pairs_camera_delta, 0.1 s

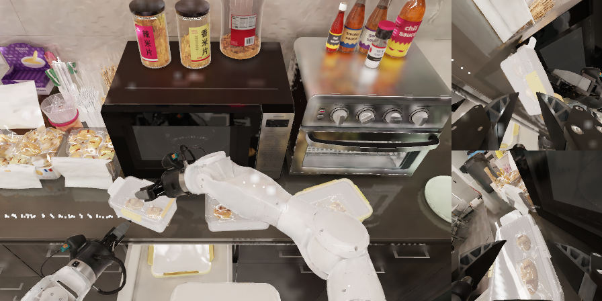R -227 111 924, -80 21 57, 52 -26 82, 76. L -277 210 878, 35 -45 82, 55 -61 -57, 32. Camera 854, 1 -66 -75

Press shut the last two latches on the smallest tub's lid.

R: position x=+24 y=-11 z=-22 rotation rx=-0.1 ry=+4.1 rz=+4.5 | L: position x=-27 y=-31 z=-21 rotation rx=+2.6 ry=-4.0 rz=+7.6 grip=+14
